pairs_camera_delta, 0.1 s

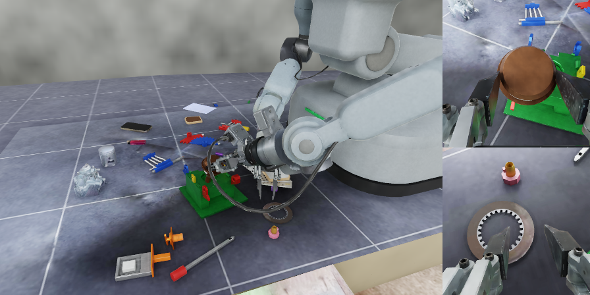R 141 150 854, -7 96 -28, -99 -5 9, 37. L -16 43 754, -62 19 76, 69 -34 64, 54. Camera 584, 0 -88 -48

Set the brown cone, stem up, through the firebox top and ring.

R: position x=+0 y=+5 z=+3 rotation rx=+0.0 ry=+1.2 rz=+0.7 grip=-1 | L: position x=+0 y=+0 z=+0 rotation rx=+0.0 ry=-0.1 rz=+0.1 grip=-42
